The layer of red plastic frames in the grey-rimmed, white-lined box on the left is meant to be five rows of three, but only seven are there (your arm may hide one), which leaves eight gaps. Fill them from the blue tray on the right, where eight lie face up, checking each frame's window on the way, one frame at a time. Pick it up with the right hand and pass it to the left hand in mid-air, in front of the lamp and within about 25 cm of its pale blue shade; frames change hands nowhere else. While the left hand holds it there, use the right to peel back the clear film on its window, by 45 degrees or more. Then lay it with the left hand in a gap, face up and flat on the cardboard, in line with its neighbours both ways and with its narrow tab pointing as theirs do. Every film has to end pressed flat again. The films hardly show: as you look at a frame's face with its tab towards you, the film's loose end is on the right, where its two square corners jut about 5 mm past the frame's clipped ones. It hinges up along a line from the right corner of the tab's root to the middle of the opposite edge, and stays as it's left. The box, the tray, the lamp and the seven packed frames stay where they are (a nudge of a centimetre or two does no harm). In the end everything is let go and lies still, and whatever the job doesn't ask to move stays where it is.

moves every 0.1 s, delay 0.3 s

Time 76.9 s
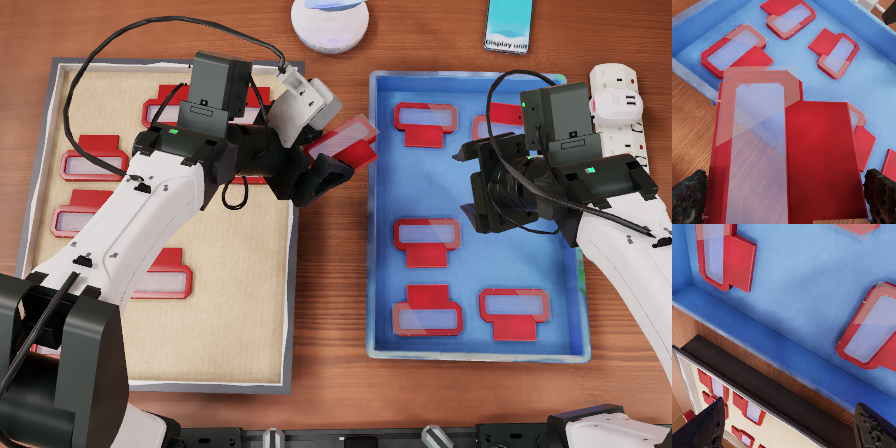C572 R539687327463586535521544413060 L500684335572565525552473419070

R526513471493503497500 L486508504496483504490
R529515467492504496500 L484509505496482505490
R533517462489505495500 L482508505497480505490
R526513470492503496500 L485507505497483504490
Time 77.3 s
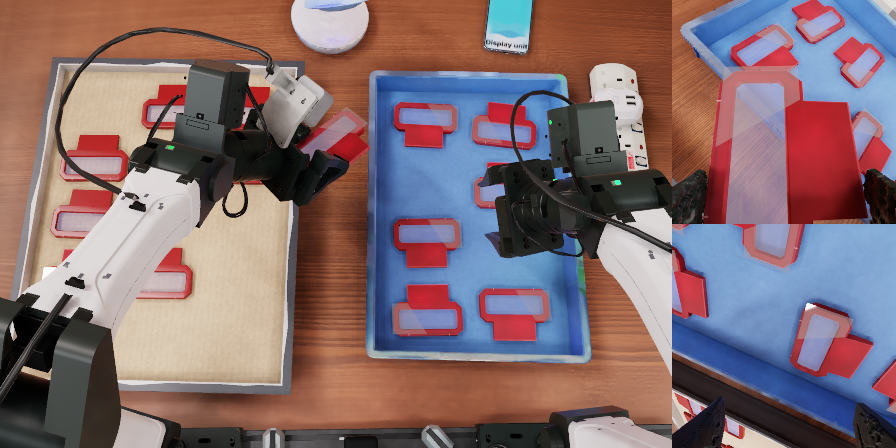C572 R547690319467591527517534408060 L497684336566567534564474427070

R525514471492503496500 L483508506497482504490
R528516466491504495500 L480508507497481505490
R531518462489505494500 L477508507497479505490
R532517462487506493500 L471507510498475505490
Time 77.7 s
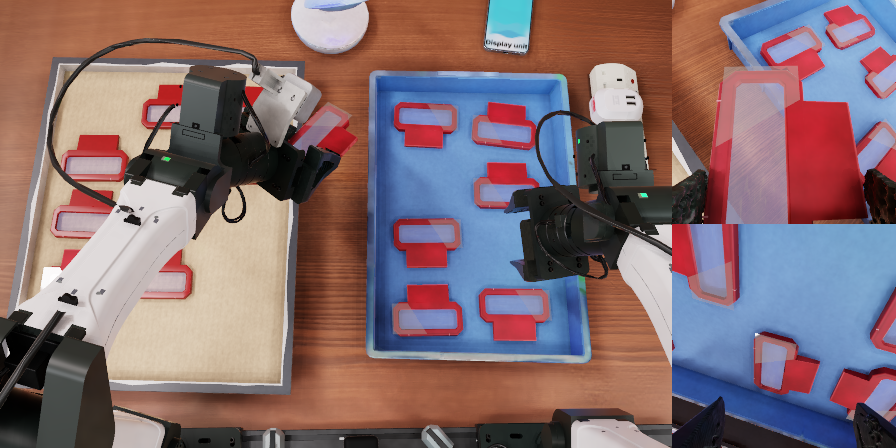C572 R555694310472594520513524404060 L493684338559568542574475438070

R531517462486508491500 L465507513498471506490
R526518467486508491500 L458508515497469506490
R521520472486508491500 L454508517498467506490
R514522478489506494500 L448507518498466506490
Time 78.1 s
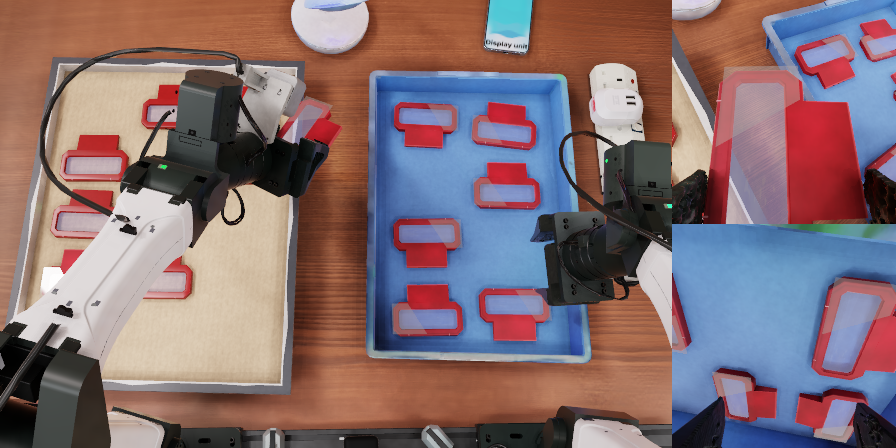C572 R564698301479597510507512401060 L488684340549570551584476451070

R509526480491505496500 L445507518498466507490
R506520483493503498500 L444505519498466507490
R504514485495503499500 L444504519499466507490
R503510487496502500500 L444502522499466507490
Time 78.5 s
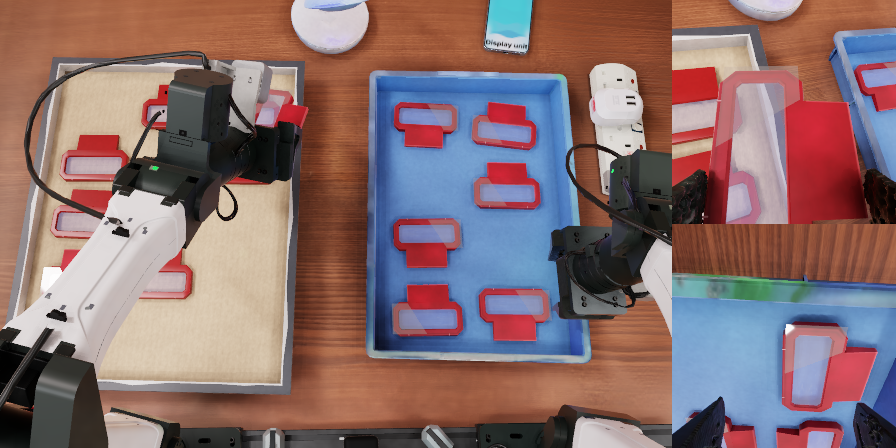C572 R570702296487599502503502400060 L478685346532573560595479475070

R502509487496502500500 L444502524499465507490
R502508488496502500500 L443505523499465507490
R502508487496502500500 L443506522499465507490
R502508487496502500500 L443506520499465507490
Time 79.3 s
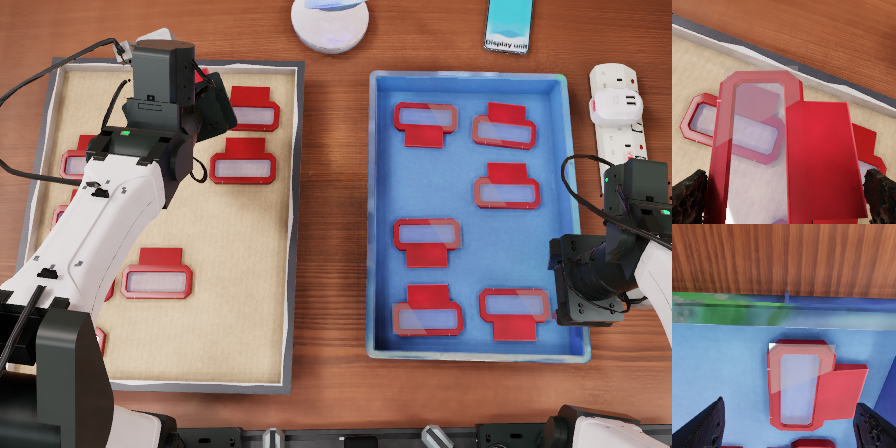C572 R571705294488599499502499400060 L449686357488576564594488532070

R500501498 L453512513500465508490
L455512511501465508490
L457513510501465509490
L461513508502465509490
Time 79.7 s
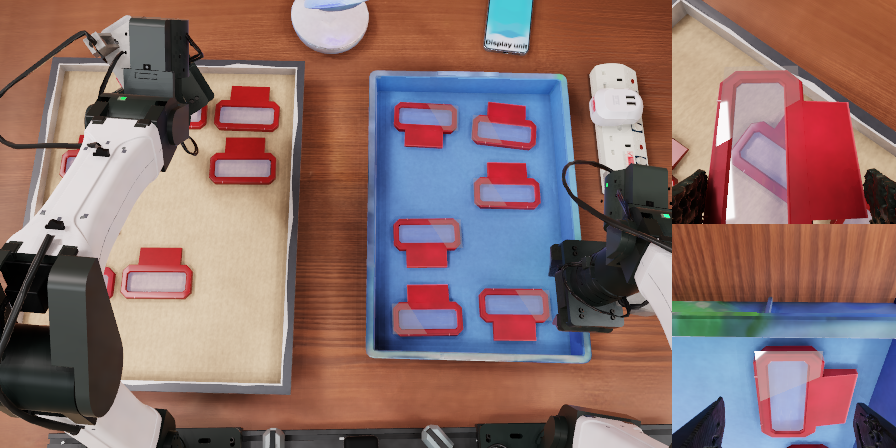C572 R571706293488599497500497400060 L437689362467577555582494557070

L463513507502465510490
L465511506503465510490
L467510506504465511490
L470508505504465511490
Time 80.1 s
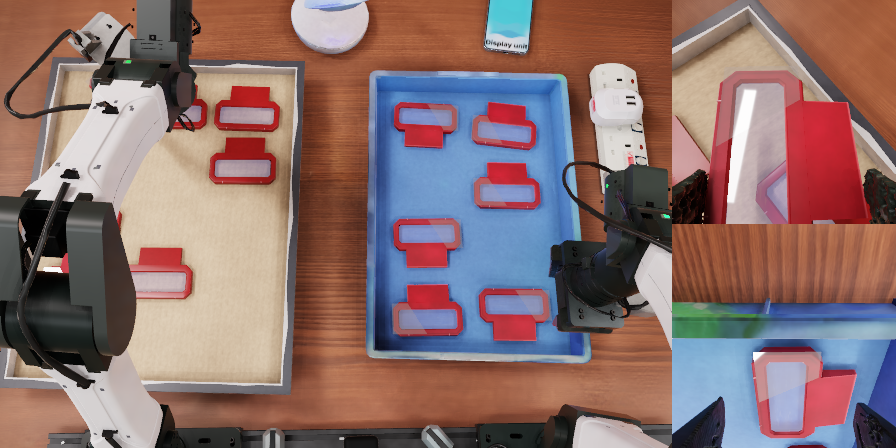C572 R571706293488599497500497400060 L428693366450576541563499578070

L473507504505465512490
L477508505506468512490
L480509505507470512490
L483511504507478511490
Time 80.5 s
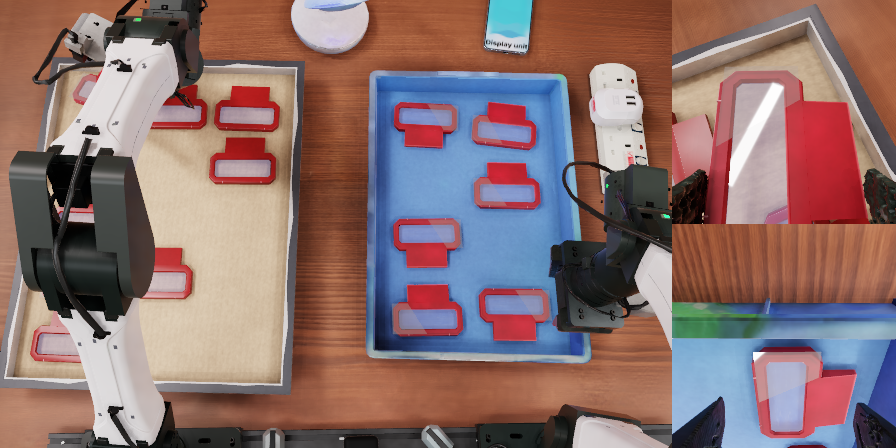C572 R571706293488599497500497400060 L422696366437575520537507593070

L485512504508486510490
L487512501505491509490
L488512499501494509490
L488513499500495508490
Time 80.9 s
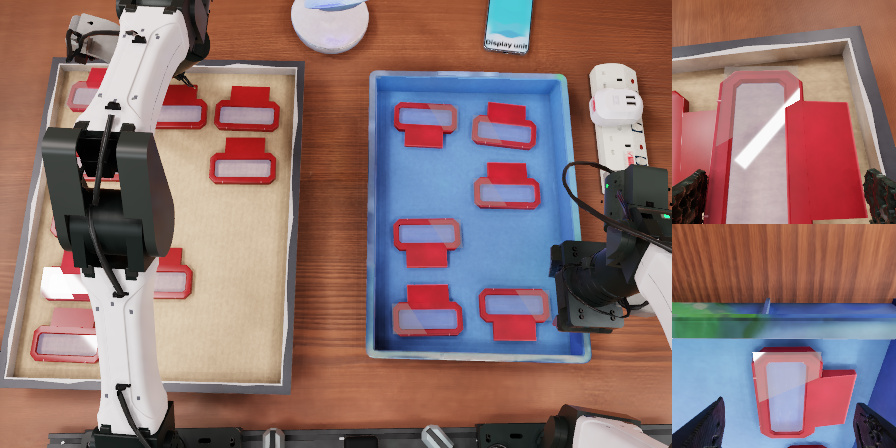C572 R571706293488599497500497400060 L419698367431572505513505599070

L488513499499496508490
L488512499499497508490
L488510499499497508490
L488510498498497508490
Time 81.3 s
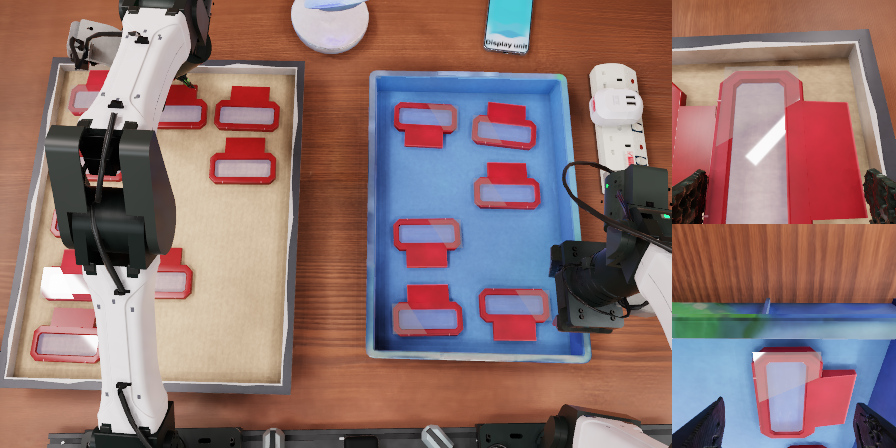C572 R571706293488599497500497400060 L419700367430571504509502600070

L488510497498497508490
L488510498497498508490
L488510497497498508490
L490508498498498507490
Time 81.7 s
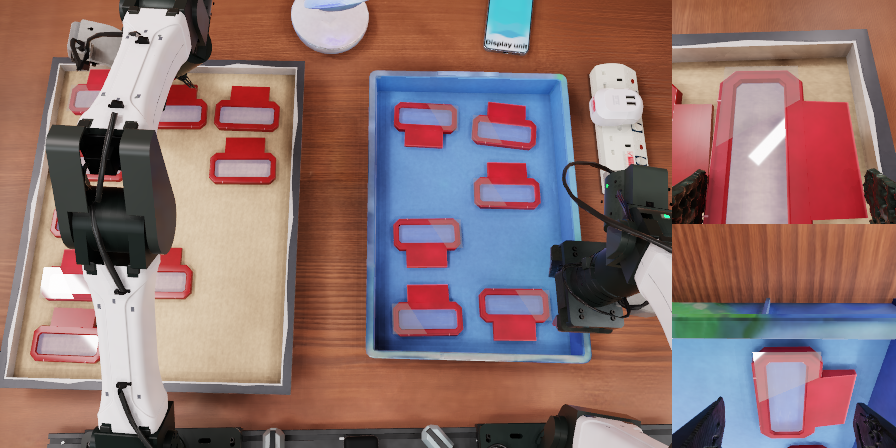C572 R571706293488599497500497400060 L419700368430571505508501600070

L493503499499499506490
L496499500500499504490
L498498500
hold
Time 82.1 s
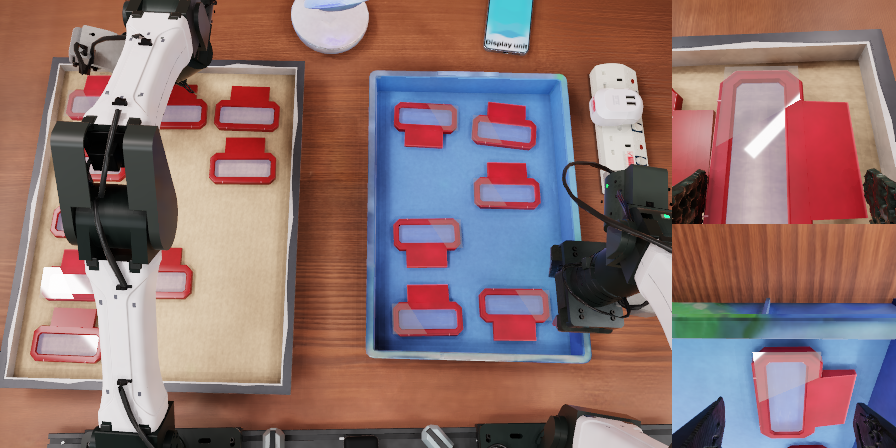C572 R571706293488599497500497400060 L417703367427568502507504600070

hold
hold
hold
R500505500 L500503502
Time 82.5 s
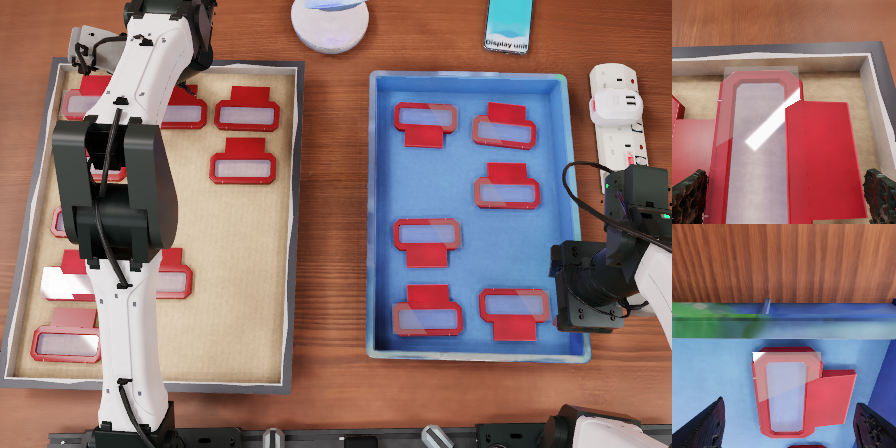C572 R571706293488599497500497400060 L416702367425566502506504600070

R499510501 L499506502501500499490
R499516502 L499510500
R499518501 L499512499
R499518499 L499515496
R499516499 L498517494497500499490
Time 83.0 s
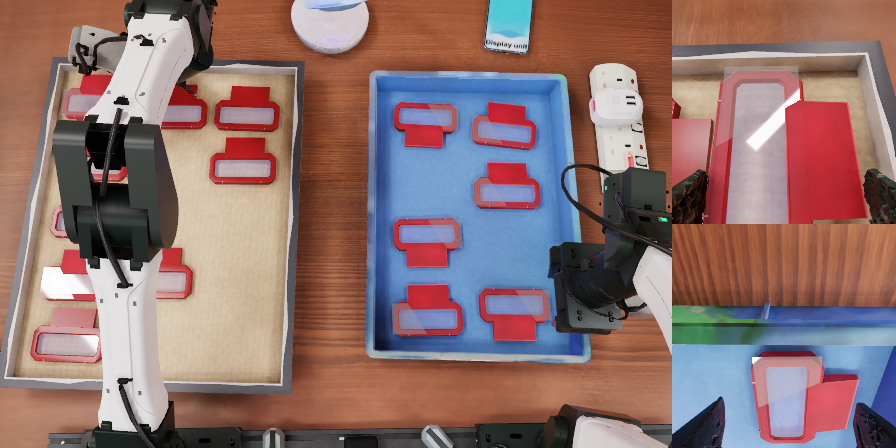C572 R571708293489599498500498400060 L416703368425566503506502600070

R499513500 L499517493497500499490
R499510499 L499514492497500499490
R499509499 L500513492496500499490
R499510500 L500513493496500499490
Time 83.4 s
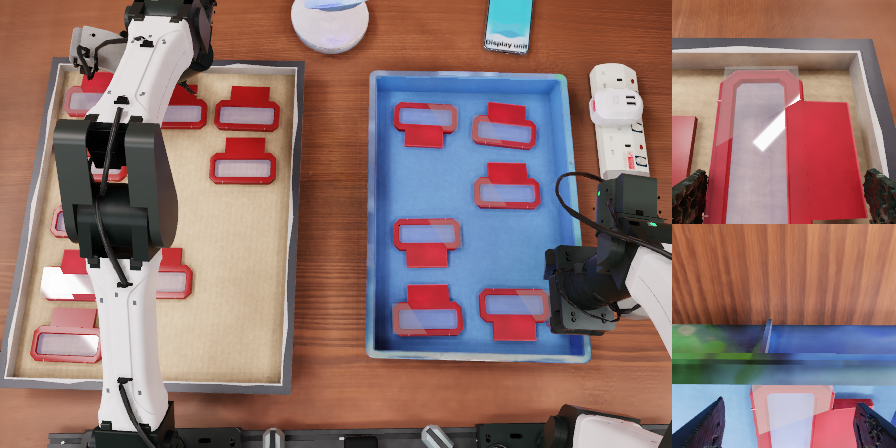C572 R571713293489599498499498400060 L415704369425566505506499600070

R499512500 L500513494497500499490
R499510499 L500513494497500499490
R499507498 L500511493497500499490
R499504499 L500510493496500499490
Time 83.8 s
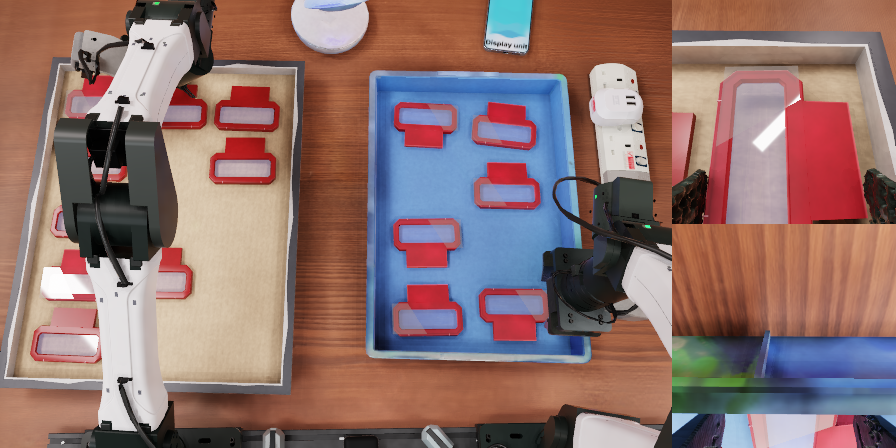C572 R571715293489599498499498400060 L415706369425566504505500600070

R499503500 L500510493496500499490
R499503501 L500509493497500499490
R499503501 L500508494
R499503500 L500506495
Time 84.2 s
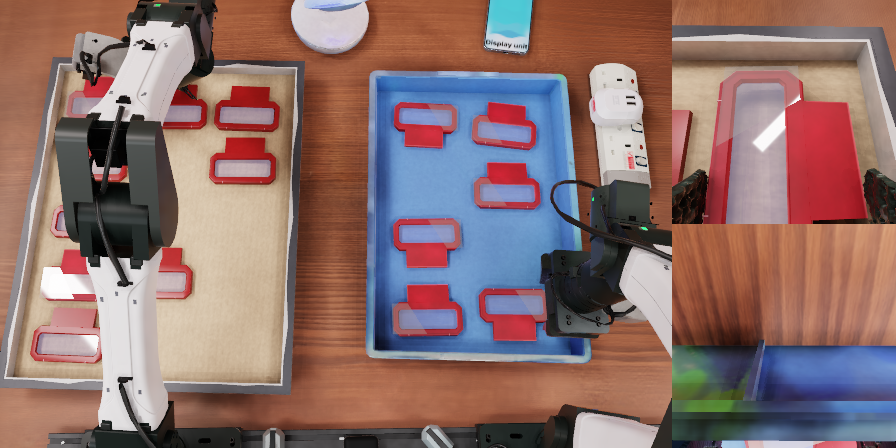C572 R571717293488599498499498400060 L415707369425566504505500600070

L500502498
L501502499
L501502499
hold
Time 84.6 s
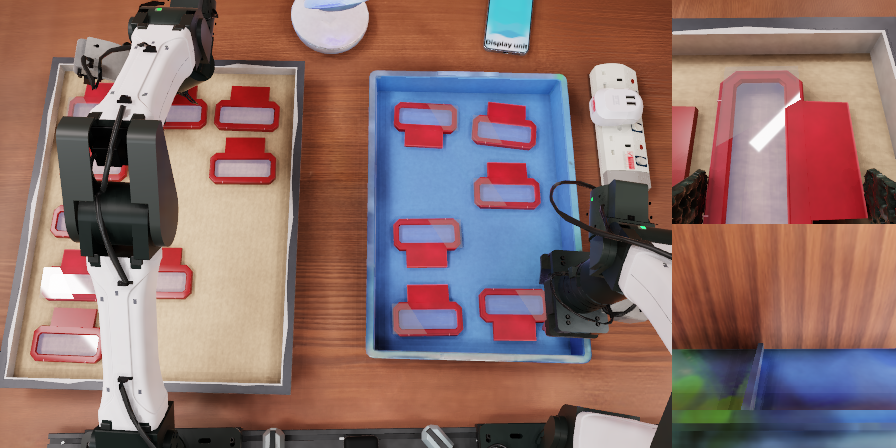C572 R571717293488599497499497400060 L415709368425566503505502600070

hold
R499501501500500501471 L501501499500500499514
R499501501500500501471 L501501499499500499506
R499500498499500501486
R499500498499500501487
R499500498499500501487
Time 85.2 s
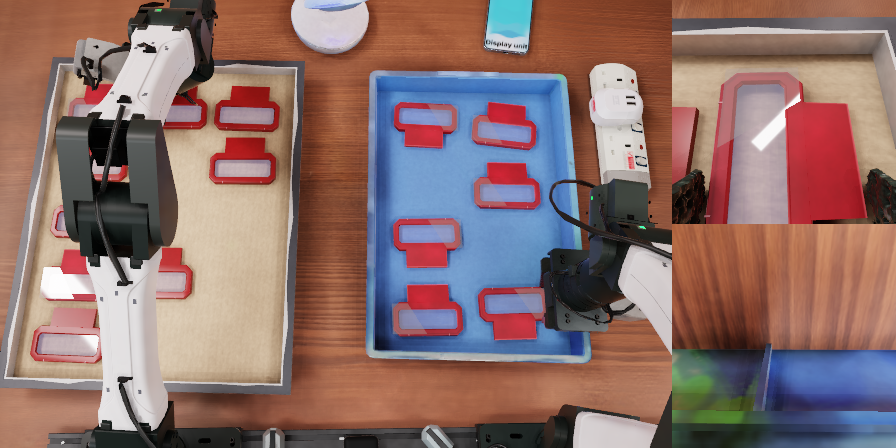C572 R571718293489599498499498400046 L414709367424565502505502600076

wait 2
R501492508505500500490 L502488504503501499500
R502484516510500499490 L502475508507501499500
R502474517510500499490 L502469508507501499500
R503464517510500498490 L502463508507501499500
R501454519510497499490 L500456509507501501500
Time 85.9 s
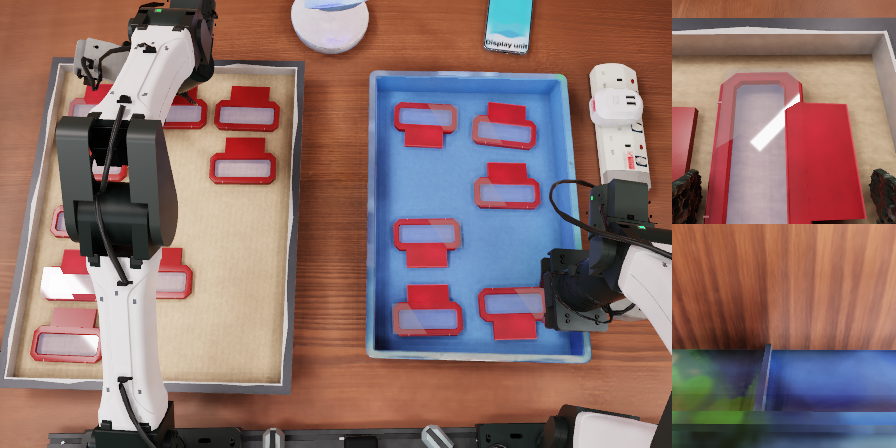C572 R571717293489599498499498400045 L415709368424566503505502600076

R499448521510494500490 L499450511508500502500
R498454520510493500490 L498450512509500503500
R493462522511489501490 L499453511510505504500
R488467521509486501490 L500458507508509505500
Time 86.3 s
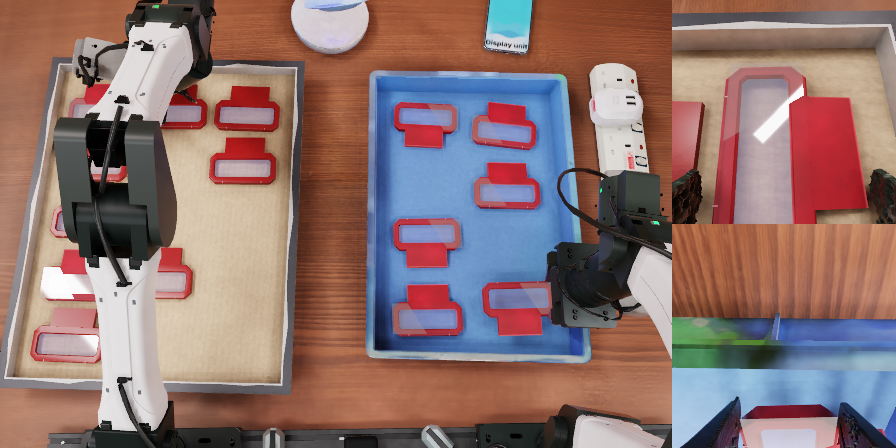C572 R571709294489599500500500400045 L416708367427568501505503600076

R481472524509484502490 L503461501504516506500
R477478527509484503490 L506465497500522508500
R472484527507484503490 L510468491497525510516
R469485528506484503490 L516470488494528511516
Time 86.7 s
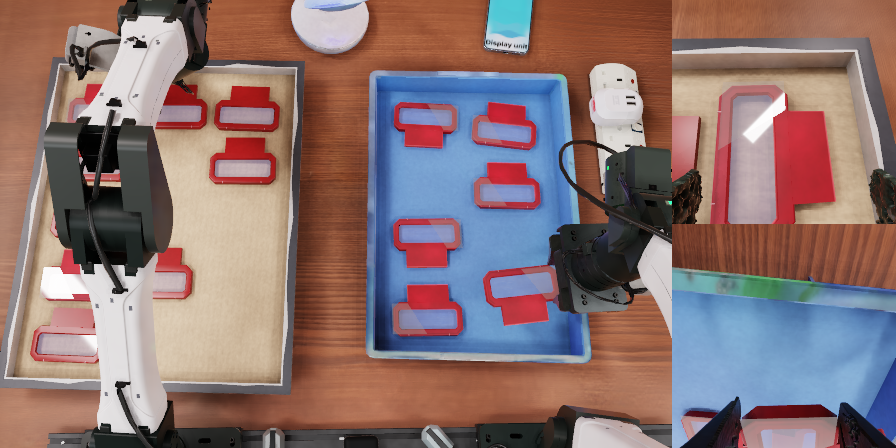C572 R569700298488599502510504401045 L416702369428568509509497600076

R466484531507485503490 L521470487494528511507
R464483533507487504490 L523470486494527510500
R471484528507490504490 L518472489495520509500
R470484529507491504490 L519473488496519509500
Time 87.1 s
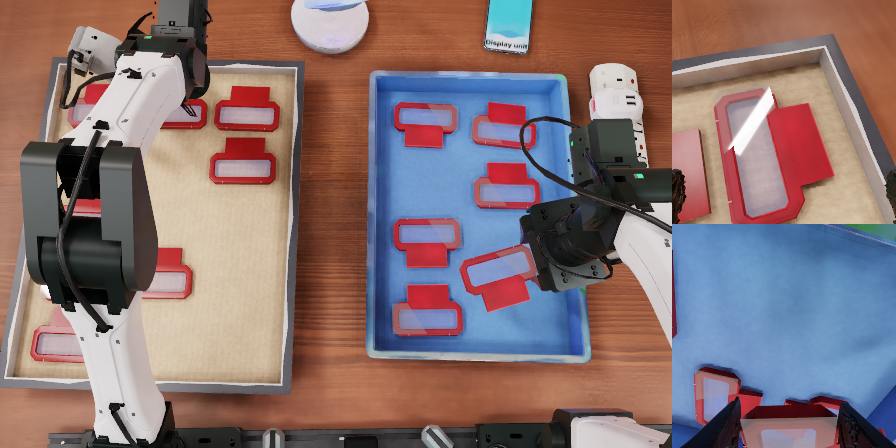C572 R560697305486599502527506404045 L419699367429566526533498594091

R468483530507491503490 L521474488498519508500
R466483531507491503490 L522475486499518508500
R465483532507492504490 L525472486500518507500
R464483533507492504490 L527472484500518507500
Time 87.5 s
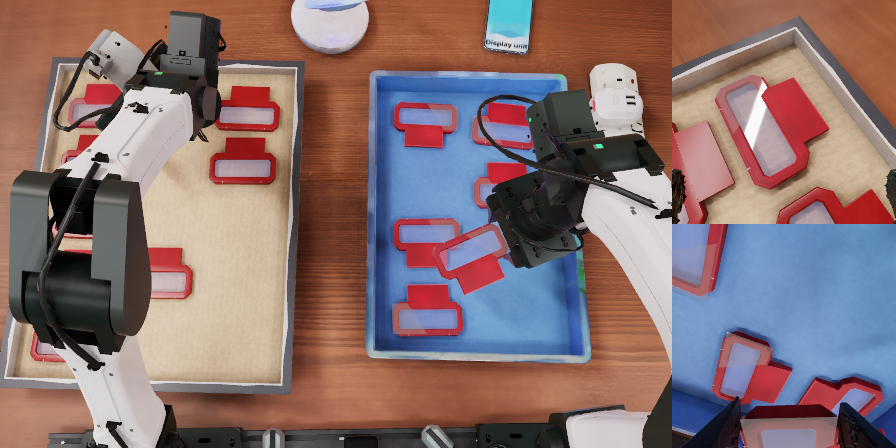C572 R550696312483599502539509408045 L426696363433564538553505585091

R464483531506492504490 L527473484500518507500
R463482531506491504490 L530473482501518507500
R463482530506491504490 L532474480500518507500
R465483528506491504490 L531475481501517506500
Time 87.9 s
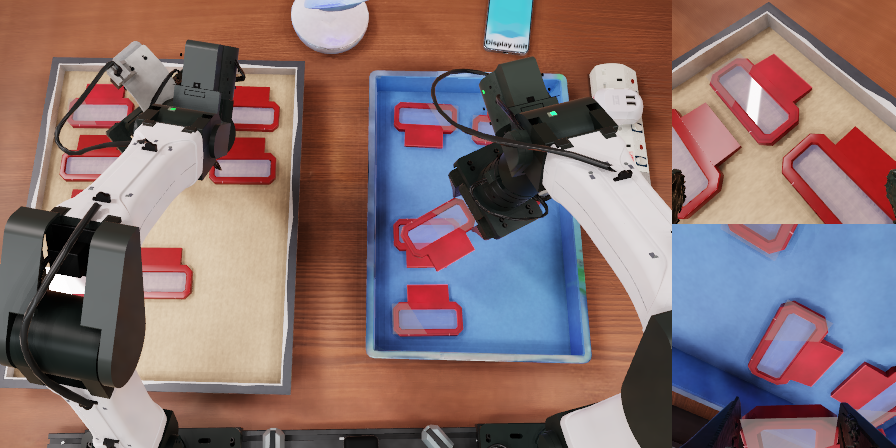C572 R538694322481598504549513414045 L435693356440563550570511570091

R466483526505490504490 L531474481501518506500
R466483526505489504490 L532474479501518506500
R468484525506490504490 L531475480502517506500
R470484523506489505490 L532477480502516505500
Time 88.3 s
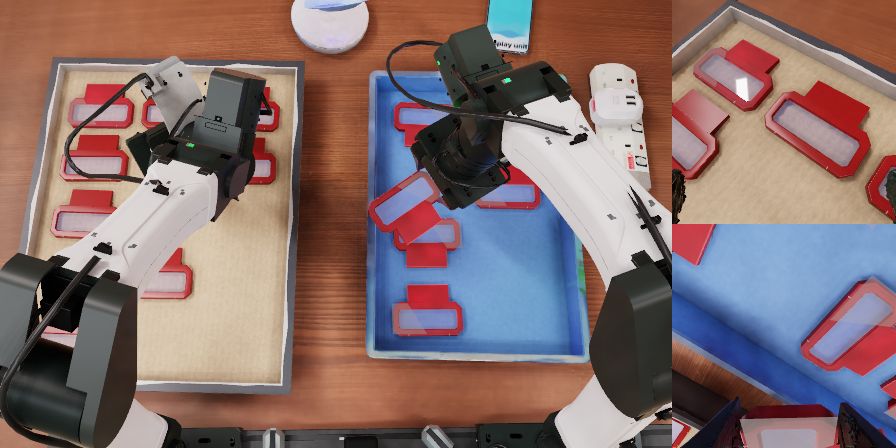C572 R529692330479598504556516418045 L445690350448563558581515557091

R472484520506489505490 L532479478501516506500
R474484520506489505490 L532479478501516505500
R475485518506488504490 L533478479501517505500
R476485517506488504490 L533479479501517505500
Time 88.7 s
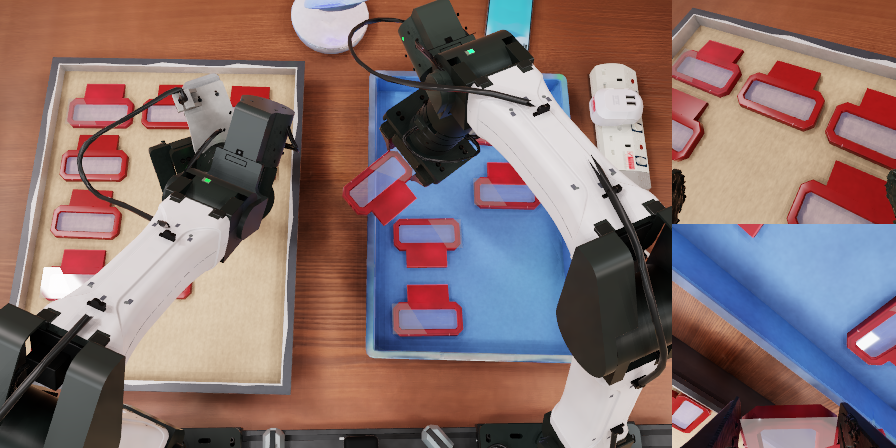C572 R520690337477597504563518424045 L456686344458562566590519540091

R478486515506488504490 L531481480501516505500
R480486514507488505490 L532481480501517505500
R481486513507487505490 L533481480501518505500
R484486511506488505490 L528482484502515504500
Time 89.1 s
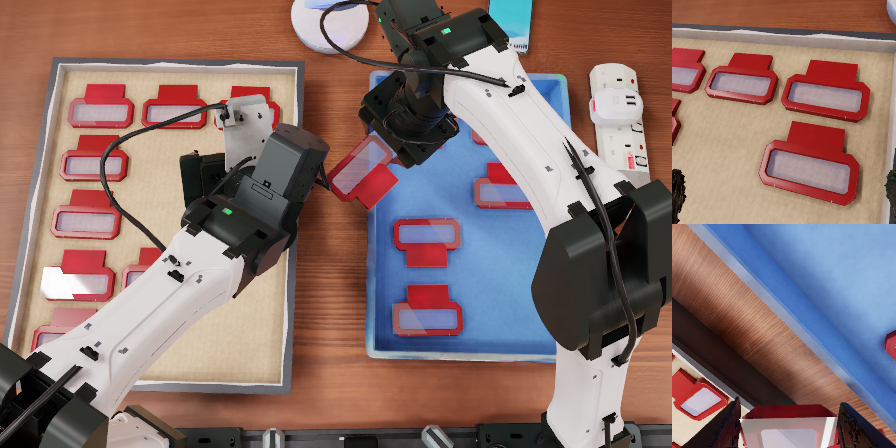C572 R513689342475597504570521432045 L468683336469563571595523521091

R485487510506488505490 L530482484502517504500
R486487508506487505490 L532482483501520505500
R488488506506490504490 L525482487502516503500
R490488505505493503490 L524481490502517503500
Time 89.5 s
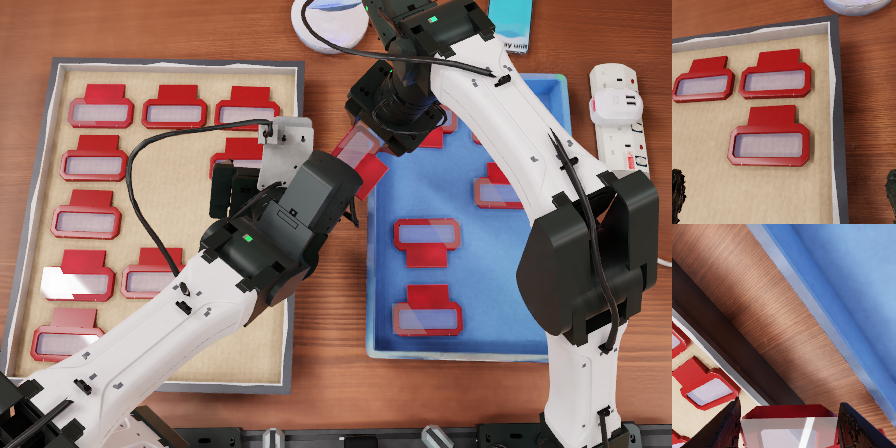C572 R509688345472596505576525440045 L479681330481564574596527501091

R492488504504495503490 L526481490501519504500
R493488505504496503490 L529484493501524504500
R494489504503497503490 L529485498501526503500
R494489504503498503490 L526490508502525503500
